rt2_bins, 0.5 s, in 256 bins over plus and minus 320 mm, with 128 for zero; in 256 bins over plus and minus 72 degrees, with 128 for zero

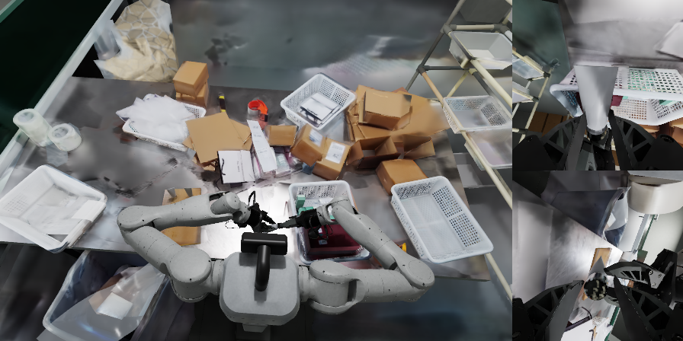R 270 -84 208, -14 87 -47, -31 41 86, 41. L 271 -50 197, 0 -76 -65, 98 11 -13, 27. Camera -164 21 1305, 54 2 -84, 7 -100 2

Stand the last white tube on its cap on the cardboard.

0 128 128 128 127 129 129 126 128 128 128 128 128 128 255
